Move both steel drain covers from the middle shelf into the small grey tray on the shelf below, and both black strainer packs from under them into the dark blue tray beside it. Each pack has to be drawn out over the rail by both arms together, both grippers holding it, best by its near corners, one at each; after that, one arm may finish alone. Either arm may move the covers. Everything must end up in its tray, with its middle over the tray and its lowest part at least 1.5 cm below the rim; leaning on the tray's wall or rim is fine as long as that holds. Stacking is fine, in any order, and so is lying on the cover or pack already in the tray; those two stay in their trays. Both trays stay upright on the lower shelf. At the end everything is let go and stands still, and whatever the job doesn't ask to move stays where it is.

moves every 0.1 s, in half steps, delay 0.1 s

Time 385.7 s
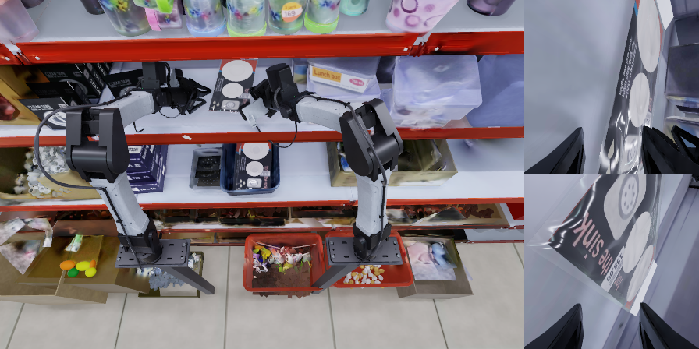C561 R487667426448552567453416528044 L448668430566552553552416517045

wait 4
R488508486496496497500 L512502492498504500500
R475514471493492495500 L525506484494508501500
R465514465493490495500 L534506482496510501500
R456508462496488497500 L538504482498510502500
R450504461498488500500 L537506484498510500500
R450504459498488500500 L537506484498510500500
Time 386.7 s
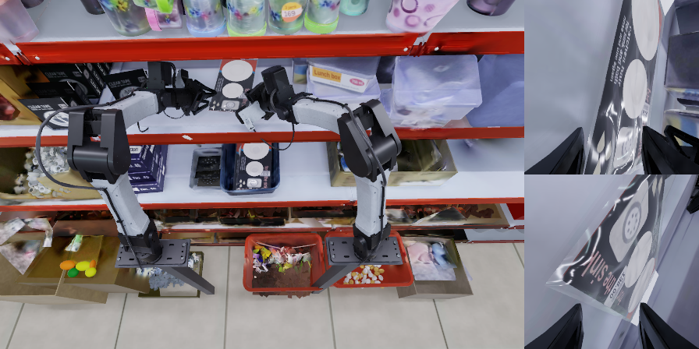C561 R483668422446554564451418528044 L453668427568553550553417516045

R463502469500490500500 L526504488498508500500
R464500473500490502500 L529504487498508500500
R467494478501490504500 L528500491500510498500
R470490485503490507500 L527494495503510496500
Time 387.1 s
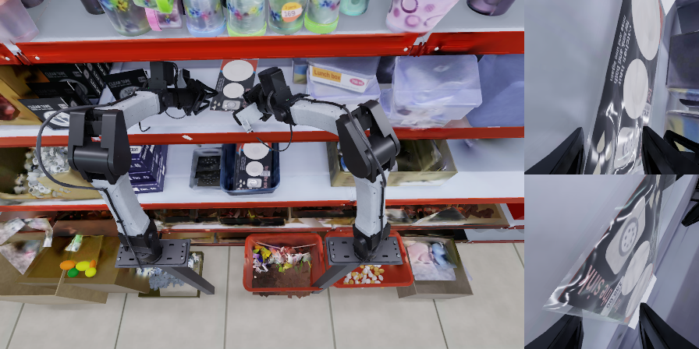C561 R482668422447554565450418527044 L454668427567554551554418516045

R473458467512488514500 L526462480516506491500
R478430449520486522500 L525430464525502484500
R485426414517482521500 L527426426518502479500
R485418388513478519500 L531436404508502477500
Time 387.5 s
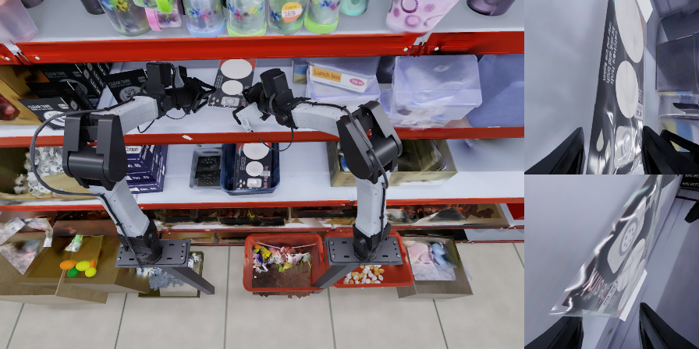C561 R482665421444546569454414520044 L453662426566546560553415507045

R485434369508474514500 L528472387494500479500
R486456359504474511500 L528500379483498481500
R487474354504472513500 L529514373485498483500
R488478352506472513500 L529514373493496484500
